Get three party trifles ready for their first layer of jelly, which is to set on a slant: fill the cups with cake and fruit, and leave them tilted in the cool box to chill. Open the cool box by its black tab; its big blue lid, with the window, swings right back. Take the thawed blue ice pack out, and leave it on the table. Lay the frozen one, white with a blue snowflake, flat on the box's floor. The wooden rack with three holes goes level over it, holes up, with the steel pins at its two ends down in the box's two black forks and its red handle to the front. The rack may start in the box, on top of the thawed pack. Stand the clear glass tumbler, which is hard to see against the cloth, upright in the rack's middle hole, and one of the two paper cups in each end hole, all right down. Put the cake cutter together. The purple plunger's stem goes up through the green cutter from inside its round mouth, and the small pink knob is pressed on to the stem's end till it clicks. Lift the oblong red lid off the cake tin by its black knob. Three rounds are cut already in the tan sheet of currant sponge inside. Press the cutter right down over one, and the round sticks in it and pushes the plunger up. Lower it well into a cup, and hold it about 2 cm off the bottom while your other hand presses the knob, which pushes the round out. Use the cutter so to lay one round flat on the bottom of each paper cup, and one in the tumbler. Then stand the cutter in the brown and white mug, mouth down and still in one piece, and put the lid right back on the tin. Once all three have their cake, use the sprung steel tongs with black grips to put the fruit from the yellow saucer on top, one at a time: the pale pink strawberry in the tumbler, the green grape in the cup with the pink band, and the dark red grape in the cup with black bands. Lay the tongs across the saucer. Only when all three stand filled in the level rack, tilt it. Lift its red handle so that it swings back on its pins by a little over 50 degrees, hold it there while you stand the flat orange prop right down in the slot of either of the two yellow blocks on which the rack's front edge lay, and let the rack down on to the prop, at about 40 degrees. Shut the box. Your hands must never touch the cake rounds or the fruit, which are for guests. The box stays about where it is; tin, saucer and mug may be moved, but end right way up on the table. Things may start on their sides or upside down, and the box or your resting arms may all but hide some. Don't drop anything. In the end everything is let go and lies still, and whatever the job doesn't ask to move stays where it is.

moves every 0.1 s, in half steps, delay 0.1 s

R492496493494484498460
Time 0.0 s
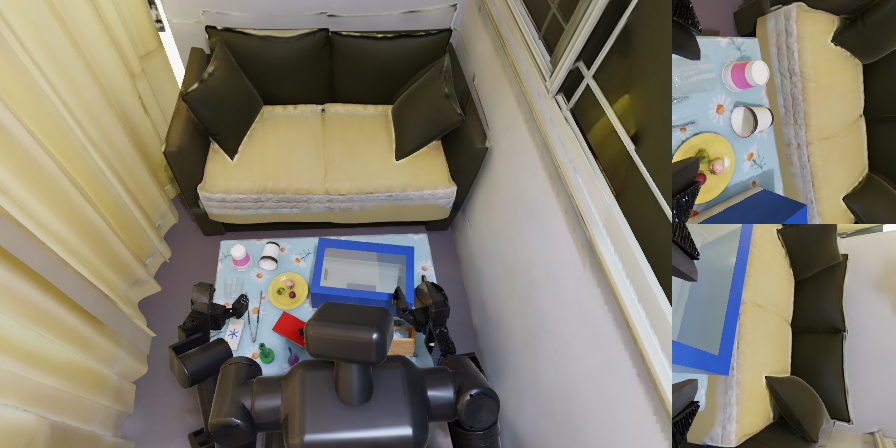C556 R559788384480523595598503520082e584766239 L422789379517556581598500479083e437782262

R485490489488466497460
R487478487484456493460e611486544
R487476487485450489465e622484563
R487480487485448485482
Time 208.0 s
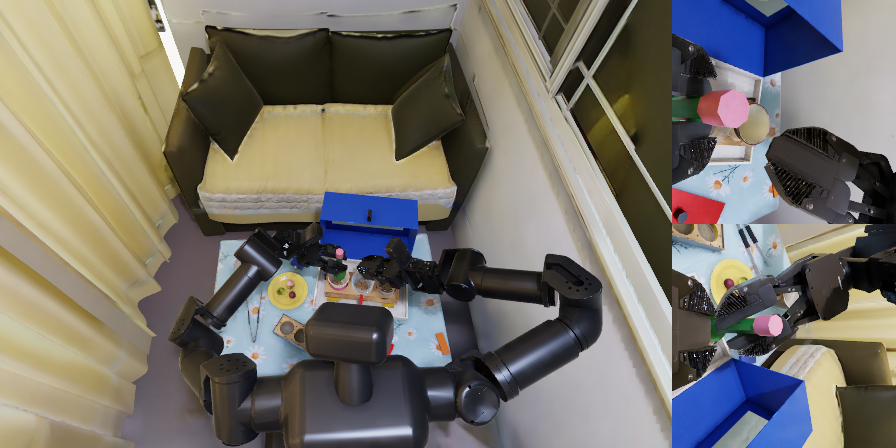C556 R520782393432557545555500583000e628700327 L510793401582557504505500400021e414759328

R494496494
R496496496
R498496498
hold
hold
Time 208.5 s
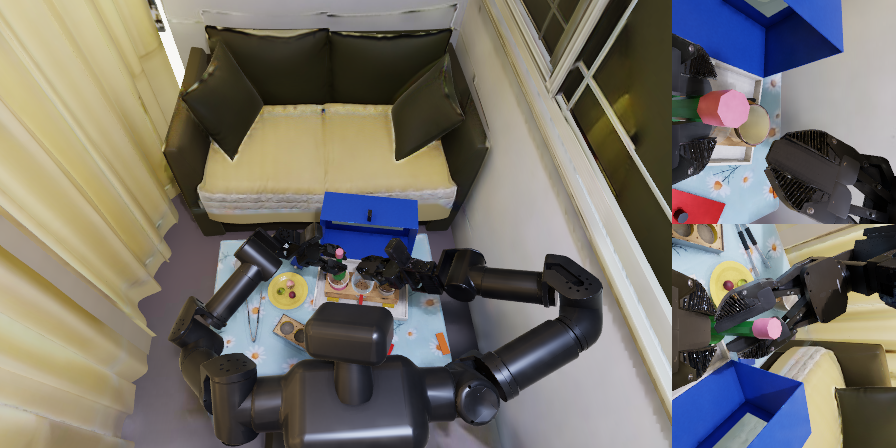C556 R520781392431557545555500584000e630701324 L510793401582557504505500400021e413759327

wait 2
R525496488 L475498506500494500490
R548492475498500498500 L451494515498486498490
R579492463494500494500 L414494528498476498490
R593490456495500492500 L396492531496472498490
R599498457497502492500 L379496536496468498490
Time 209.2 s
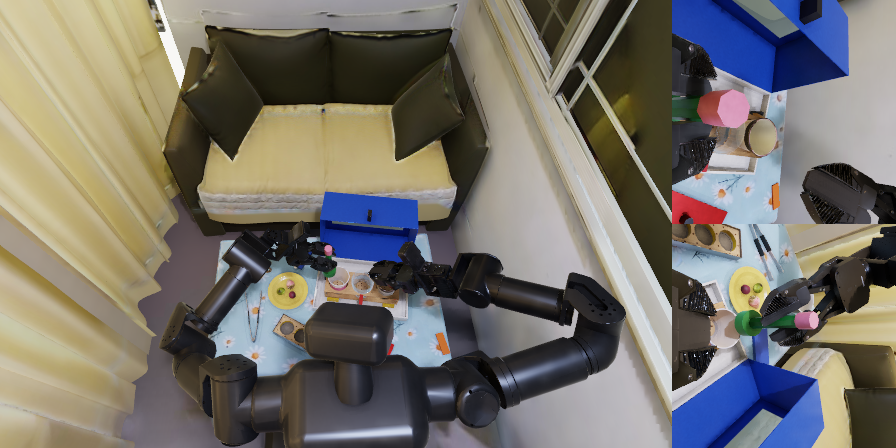C556 R535781385433562542554501584000e636708309 L496792406582556515519498402021e408758322

R593504456497500492500 L379496536498468498490
R593516458495502492500 L377506535498468498490e469502452
R595520463497502492500 L377510535498468500490e477506454
R581526464496502494500 L375522535498466500490
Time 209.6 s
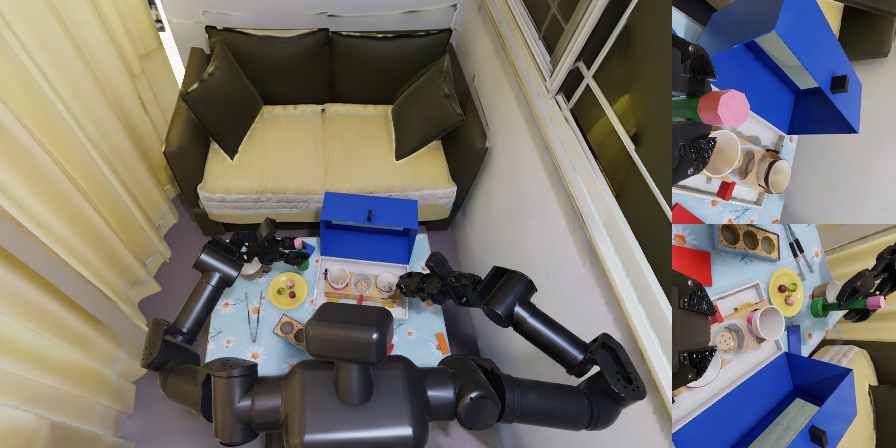C556 R552783377437566540554500584000e639724287 L476792412578555529537497407021e401757315

R569530467496502496500 L375526535500466502490
R548524475 L377534531500468502490
R535520482496502498500 L379538532500468502490
R521512493 L387542532500470502490
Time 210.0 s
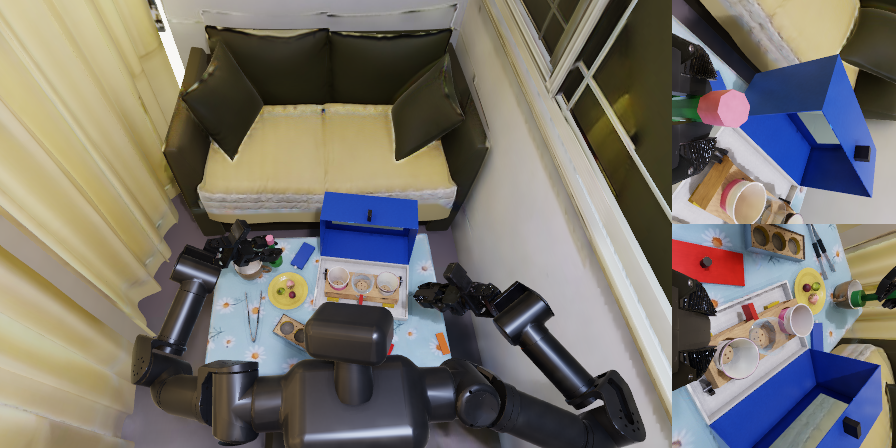C556 R564788371439569539554501584000e636731272 L449798420567556549560498420021e397758307

R512506501 L396540529500472502490
R510504503 L412536524502478504490
R510504503 L424532521502482504490e508512495
R508504503 L447524514502486502490e510512499
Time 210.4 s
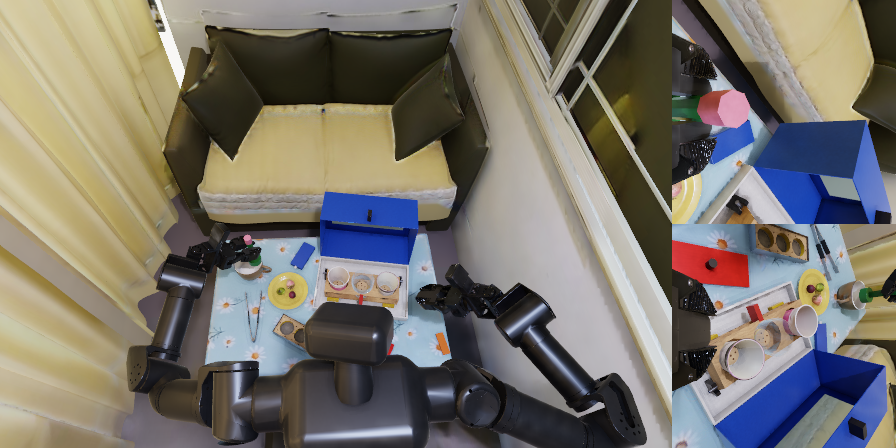C556 R565789370439569538554501584000e636731271 L431805426557557559572500430021e397759305

R508504505 L463516511500490500490
R508504505 L479508507
R508504505 L492500503
R508504503 L500496504
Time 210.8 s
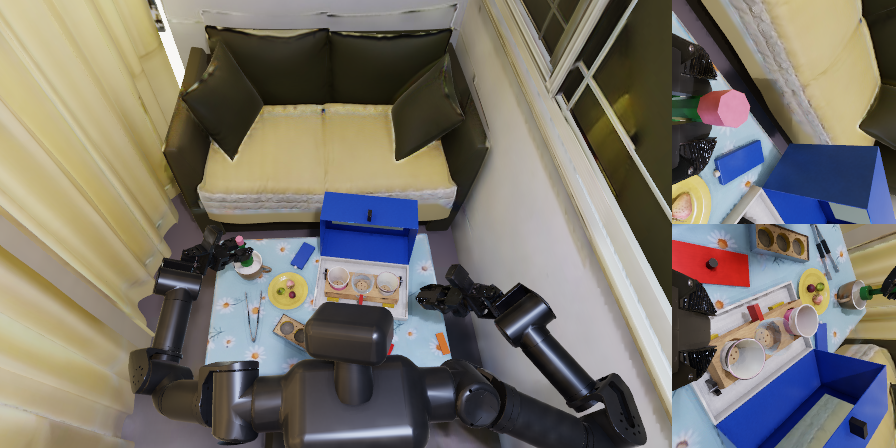C556 R565789370439569539554501584000e636731271 L426808427555557561575500433021e398760305

R508504503 L500496502
R504502502 L500496502
R504502502
R504502502
R504502502
R504502502
R504502502
R504502500
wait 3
L500510500
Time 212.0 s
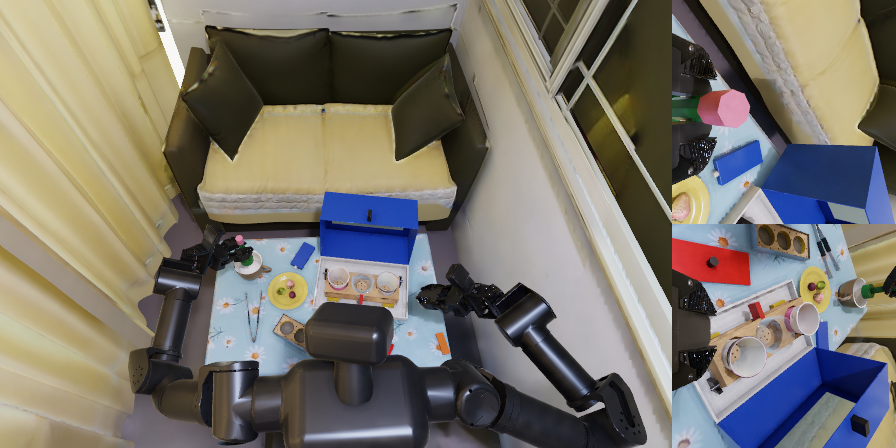C556 R565789371440570539555501584000e636731271 L426807427555557561575500433021e398760305

L498520500502500498490
L498538500
L500550496
L502554494
